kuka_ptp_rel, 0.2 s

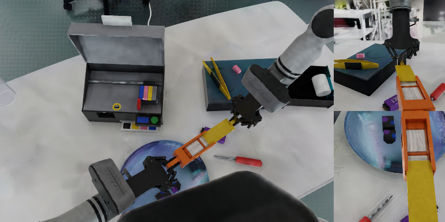R joints 34 61 -126 -82 105 74 -91, 285 -252 98, -8 38 -92, 96 27 3, 9. L joints -20 -85 157 108 154 1 -188, 228 -51 117, 26 -87 -41, -96 -27 -4, 10. Camera 101 10 725, 40 -14 -91, -34 -94 0

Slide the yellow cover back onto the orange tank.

R: PTP_REL {A1 0.22, A2 0.07, A3 -0.15, A4 -0.87, A5 -0.27, A6 -0.33, A7 1.09}
R: GRIP(0.0)
L: GRIP(0.0)
